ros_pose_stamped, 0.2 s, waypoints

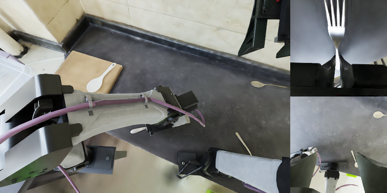R 270 -274 299, 45 0 -89, -2 -100 -1, 87. L 126 -11 10, -1 3 -100, -96 -29 0, 8. Camera 35 -19 548, 39 6 -92, 6 -100 -4
right_pose: {position: {x: 0.2700, y: -0.2735, z: 0.2988}, orientation: {x: -0.972, y: 0.012, z: -0.234, w: 0.000}}
right_gripper: {position: 0.0870}
left_pose: {position: {x: 0.1264, y: -0.0109, z: 0.0104}, orientation: {x: -0.804, y: 0.595, z: 0.011, w: 0.009}}
left_gripper: {position: 0.0082}

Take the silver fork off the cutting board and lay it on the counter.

right_pose: {position: {x: 0.2700, y: -0.2735, z: 0.2989}, orientation: {x: -0.972, y: 0.012, z: -0.234, w: 0.000}}
left_pose: {position: {x: 0.1221, y: -0.0120, z: 0.0077}, orientation: {x: -0.807, y: 0.590, z: 0.012, w: 0.004}}
left_gripper: {position: 0.0000}
